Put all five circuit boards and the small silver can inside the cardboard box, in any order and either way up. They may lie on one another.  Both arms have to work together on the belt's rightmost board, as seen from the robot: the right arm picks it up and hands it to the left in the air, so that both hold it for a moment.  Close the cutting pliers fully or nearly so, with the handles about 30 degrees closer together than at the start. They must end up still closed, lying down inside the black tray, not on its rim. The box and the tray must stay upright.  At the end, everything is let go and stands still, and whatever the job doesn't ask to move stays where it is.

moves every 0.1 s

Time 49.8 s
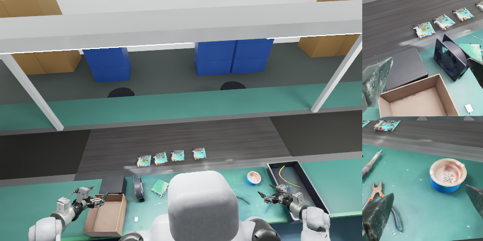C547 R616777364463559572589501545089e608737228 L395737351527556578594501466088e406707210

R490500510500501500500
R481500520499503500500
R463498535499504499490
R452498545499505499490e508518524
R442495551499504500486e535496528
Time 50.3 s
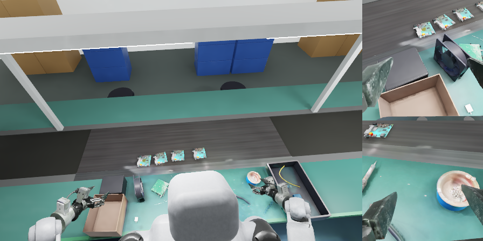C547 R606778376471562573593501537081e608742233 L395737351527556578594501466088e406707210

R440497550498503500491
R439502547497502498488
R440507546496503497492
R438510548496504498488e547490593
R439510550497504498491e524507599
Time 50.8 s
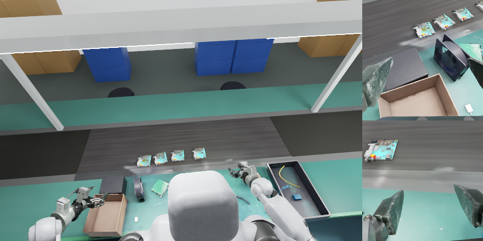C547 R577779403481566573597501524064e634733268 L395737351527556578594501466088e406707210

R443514550498504498487
R444515551498504499491
R443521550498505501488e466535579
R447523551499505500492
R450530545498505500488
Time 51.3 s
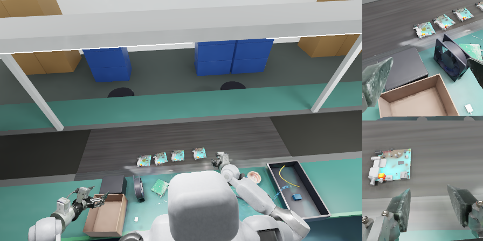C547 R555789423490568572599500514048e623748302 L395737351527556578594501466088e406707210

R454532541497506500492e452522552
R467527530497504500492e470507541
R478518522499502500500
R491509512
R495504503e498498507
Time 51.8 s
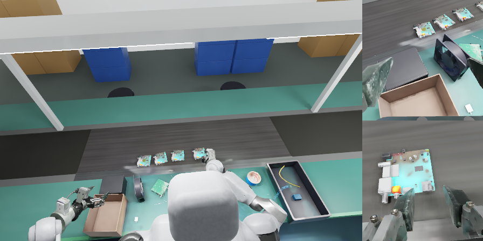C547 R540800436494571571600500507038e607754318 L395737351527556578594501466088e406707210

Re502496505
hold
hold
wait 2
R500508506
R499517510
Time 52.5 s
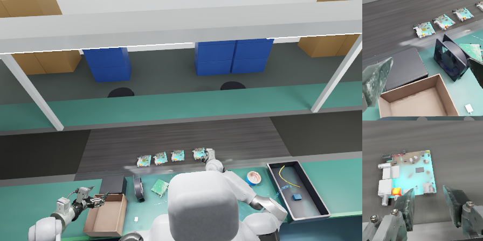C547 R540802438494570571600500507038e608753320 L395737351527556578594501466088e406707210

R500521510e503490514
R499519508499499499500e506487515
R502515508
R501513506
R500508503500500500462
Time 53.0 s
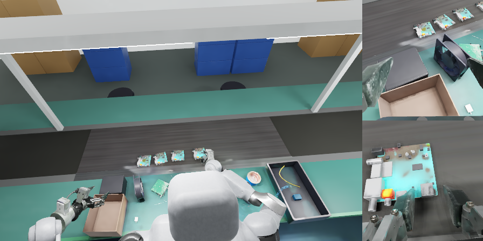C547 R540809441495571570600500508038e608751324 L395737351527556578594501466088e406707210

R499503501500500500462e503495504
R499500501501500500472e503495504
R500500500501500499484
R500500500500500500484
R500500500500500500484
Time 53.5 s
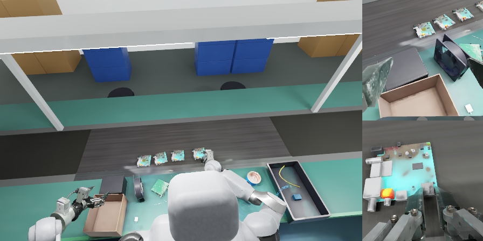C547 R539810441495570571600500508017e609749325 L395737351527556578594501466088e406707210

R500488500
R500477500
R500466502
R499463503e512482512
R499475503e510484511
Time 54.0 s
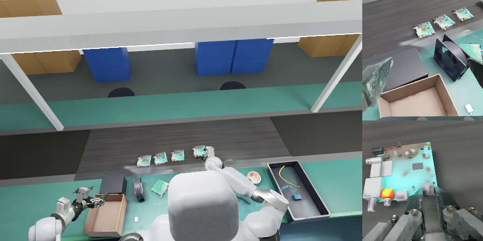C547 R539799441495571570600500508017e611746327 L395737351527556578594501466088e406707210

R500487503
hold
hold
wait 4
R489493490500492500490 L512500505498506501500
R479487480500485500490 L524500511497512501500
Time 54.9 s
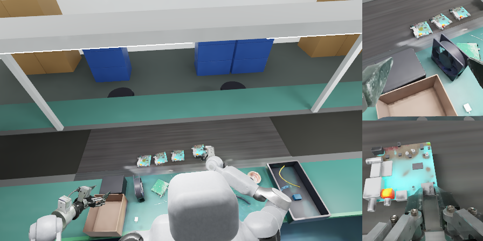C547 R536796438489571570599500515017e615742328 L399737353531558575592501461088e402705213

R467478467500477500490 L541500519495521503491e458469535
R460473459500471500490e534461501 L552502524493527505491e448463552
R456469455501468500490e533455505 L562503528492532506487
R458468455501468499490 L563502529493533507491
R460471457501470499490 L563502530495533508488
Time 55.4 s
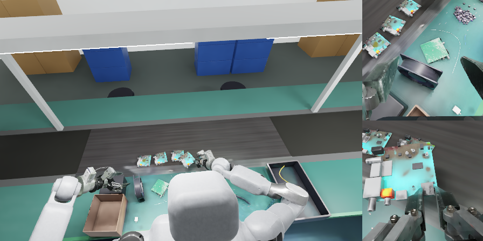C547 R516784416455571555578501563017e627727328 L427738367557569544560501420074e378692245

R463473461501473499490 L562503531495533508492
R474481472501480499490e508469513 L562508531496534509488
R483485482501486499490 L561512532497534509491
R493493493501494500490 L559520530498534510487
R498497499 L556526530499533510491
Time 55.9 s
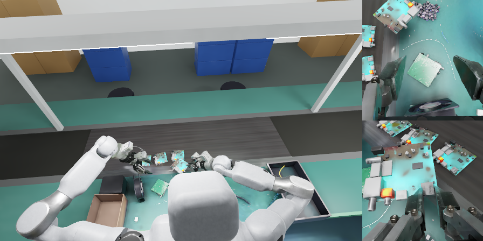C547 R506776405443570542559500581017e630717332 L459744383559581502501502400057e375683300

Re502483507 L555532528500533510488
Re502478510 L553537528501533510491
R502500501 L546539525502531509489
L540539523502527508492e561493563
L527531518502519506493e548491542
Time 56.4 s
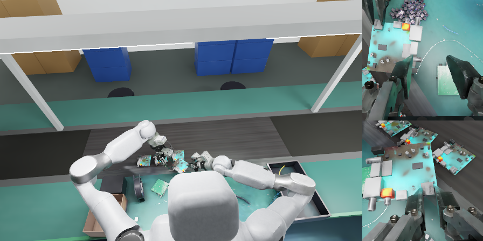C547 R506776405443570542559500581017e631712334 L484762395539589477448501415041e398680341

Re501479509 L517522513502513505500
Re501480509 L505510509501505502500
R504500502 L502504503
L497501501
Le500495500
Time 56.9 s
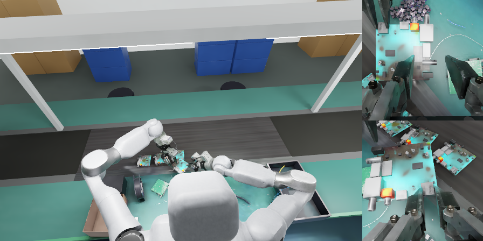C547 R506776405443570542559500581017e631709336 L486766398535590475441500419039e406679347

hold
hold
hold
hold
hold
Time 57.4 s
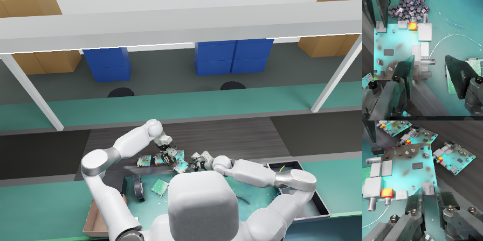C547 R506776405443570542559500581017e631708336 L486766398535590475441500419039e406678347

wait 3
L504510498
L508519497
L507522494
L505520495500500499500e504498503
L503516497e504495502
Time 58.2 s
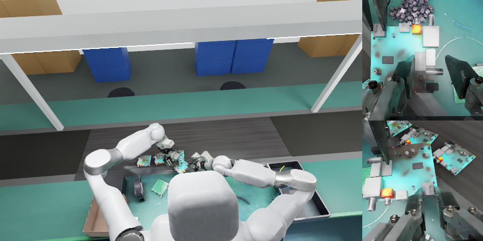C547 R506776405443570542559500581017e631708336 L489773397536590476441502419039e408680349

L499515496
L500508498500500501461
L500504498499501501461
L500501499499501500472
L500501499500500500487
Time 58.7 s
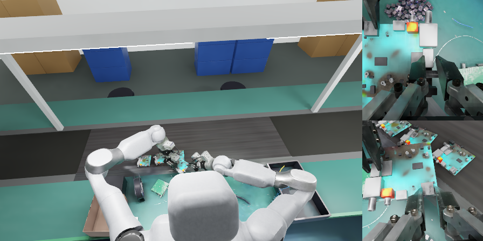C547 R506776405443570542559500580017e631708336 L489776396535590475441501419015e409679349

L500501499500499500486
L500500499500500500486
hold
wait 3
R499500500500500500522
R499500500500500500522
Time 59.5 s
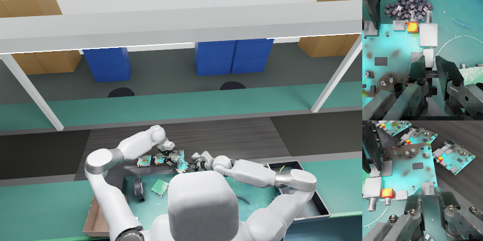C547 R506776405443570542559500581024e631708336 L489776396535590475441501419015e409679349

R500500500500500500519
R501500500500500499507
hold
hold
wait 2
R504488497
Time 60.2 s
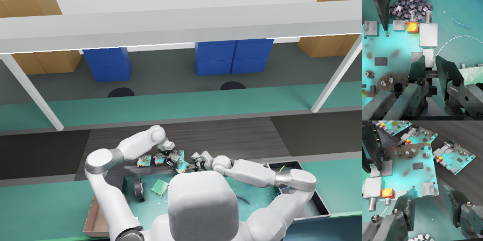C547 R506776404443571542559500581037e632707335 L489776396535590475441501419015e407679348

R509476493
R522472487501502501505 L485497489500498501490
R532477480501503501505e526474466 L471494478501496501490
R545495469501506501513e531474449 L455491468501494502490e456481462
R553510463502508501510 L448490460501493502490e452480451
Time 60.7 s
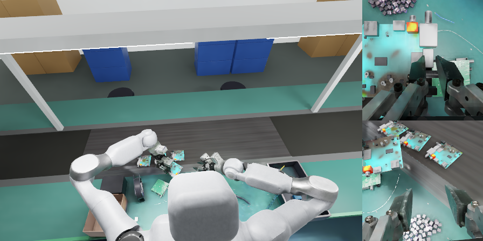C547 R521766396444568547564499577046e642697320 L476774387535591479447501415015e396676337

R558521456501510501516 L443490460502490502490
R559523454500510502511 L443492461502489501490
R559524454500512502516 L444493462502489501490
R560524454500514502511 L443494463502489501490
R558524452500514502516 L444496464501489501490
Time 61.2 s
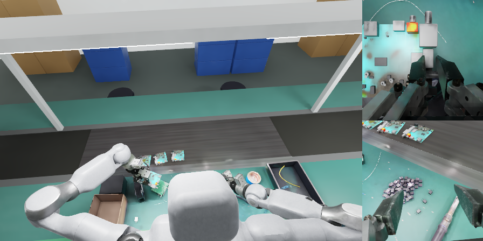C547 R549774378451562562578499562067e651682288 L446770367536593489465502406015e375676302

R560525453501515502512 L444497466501489500490
R557525455501516501515e493460477 L444498468502489500490
R554525456500516501510e493466491 L443499468502489501490
R538520464499511501510 L444499468502490501490
R529518473499508500505 L444499470502490500490
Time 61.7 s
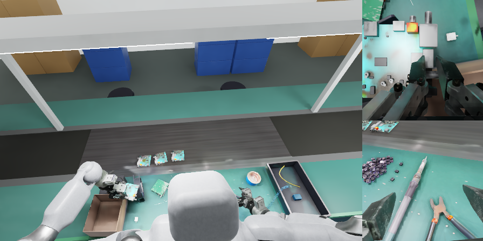C547 R573781363465557575591500542085e649668277 L416770349535594497483504401015e371689265

R515509486499504500500 L443499473502490501490
R507507492 L441500474502490501490
R502503497 L443507475502491501490
R501502497 L443515473500491502490
R501502498 L458533479498493502490
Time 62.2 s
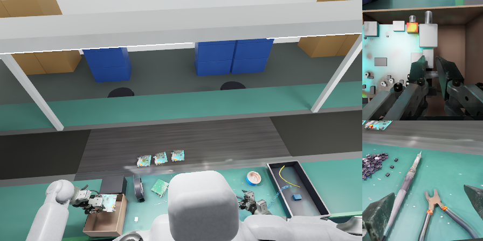C547 R576783361467557575592500540087e649667277 L389775335532594505498506400015e377696244

R501502498 L472547486498495501490
R500502498 L488556491497498500490e493480513
R500501498 L495558495495499501490e489478526
L499548495495501501490
L499537495496501500490
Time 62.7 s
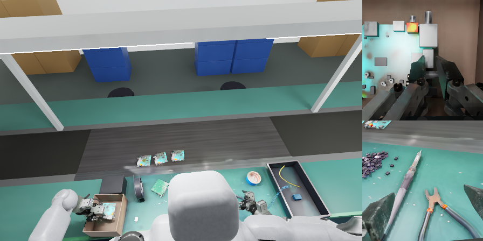C547 R576783360467558575592500540087e649667277 L384799333531595502500502400015e375690250

L498526497
L499521498
L499512498
L499505498
hold
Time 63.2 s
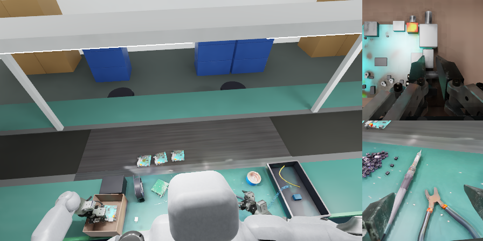C547 R576783360467558575592500540087e649667277 L384805332532595500500500400015e373689255

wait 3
L500499500500500500516
L500499500500500500516
L500498500500500500514
L500497500500500500505
L504486504501497500500
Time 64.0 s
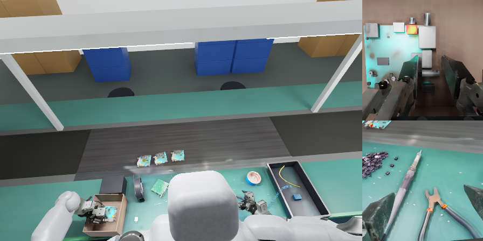C547 R576783360467558575592500540087e649667277 L384805332531595500501499400029e373689254

L508476509501494500500
L517460520501489499500
L523450526501486499500
L529447534502484499500
L534450538502483498500
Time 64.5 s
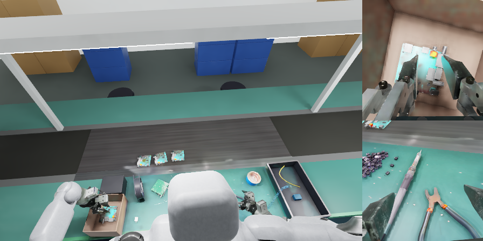C547 R576783360467558575592500540087e649667277 L393784343532595508526499403029e374691251

L539457542502483498500
L541464545502483499500
L544474548502484499500
L546481549502484499500
L546490548501485500505
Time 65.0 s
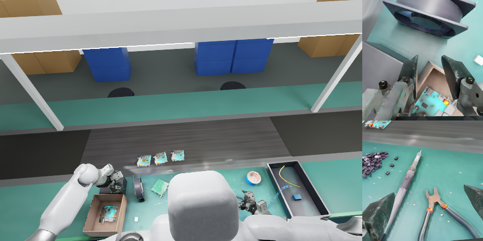C547 R576783360467558575592500540087e649667277 L414770368530593520556500417030e371687266

L545497547502488497505
L527499526500492500500
L521500526498489503500e513429550
L531498539499483503500e521427565
L534498549500481504500e528443572
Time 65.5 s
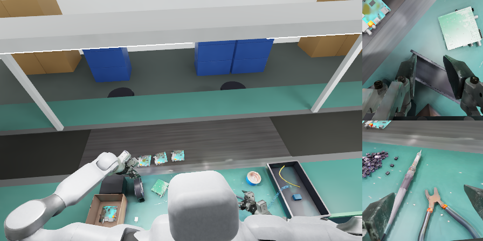C547 R576783360467558575592500540087e649667277 L431769385528592527570499429034e373667290

L541502549500483502500e531467570
L544503548500486501500
L544502549501486500500
L545506551502485500500
L545509550502485500500e553487560
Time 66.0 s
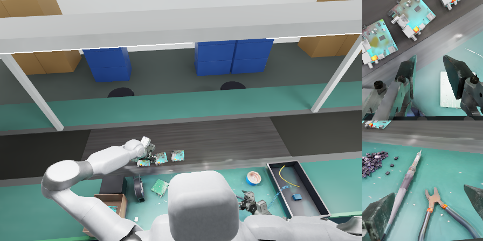C547 R576783360467558575592500540087e649667277 L454771414517592535590500456034e392658326

L544517548501484499500e558492558
L538523549501482501500
L534534544501481500500
L537539542502482500500
L529545534501483500500
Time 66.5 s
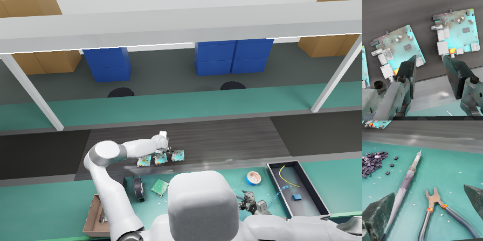C547 R576783360467558575592500540087e649667277 L473786436505591541599501486034e417664351

L526546529501485499500
L514536520501488500500
L509525513501492500500e509537509
L505511508501496500500e498524502
L503505502
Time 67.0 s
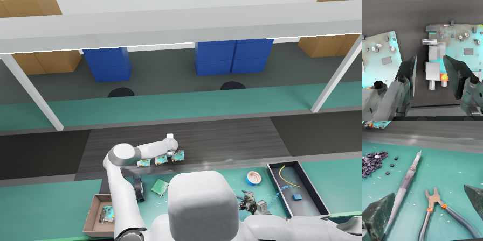C547 R576783360467558575592500540087e649667277 L479800443498590543600501501034e427680359

hold
hold
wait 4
L502509503500501499500
L504518507
L504522505
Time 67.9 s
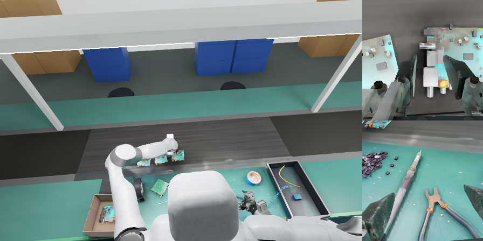C547 R576783360467558575592500540087e649667277 L480803446500590543600500501034e428684360

L502520504e503523501
L500516504e500521500
L501515502
L501508501499500500466
L502503500499500500466
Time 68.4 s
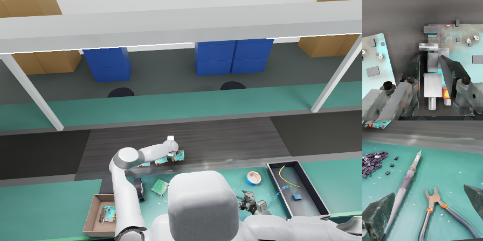C547 R576783360467558575592500540087e649667277 L480810447499591542600501501020e430690360

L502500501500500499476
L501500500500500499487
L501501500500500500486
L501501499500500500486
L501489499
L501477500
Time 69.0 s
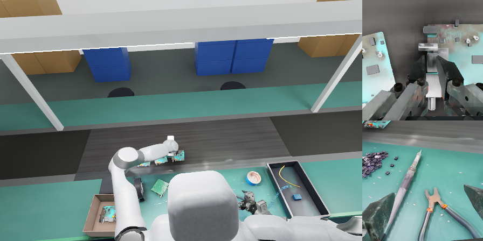C547 R576783360467558575592500540087e649667277 L480808446499591542600500501015e429689360

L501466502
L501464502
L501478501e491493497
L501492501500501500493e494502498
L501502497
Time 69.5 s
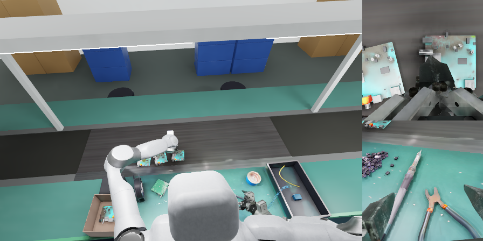C547 R576783360467558575592500540087e649667277 L480797447500591542600500500000e426684359

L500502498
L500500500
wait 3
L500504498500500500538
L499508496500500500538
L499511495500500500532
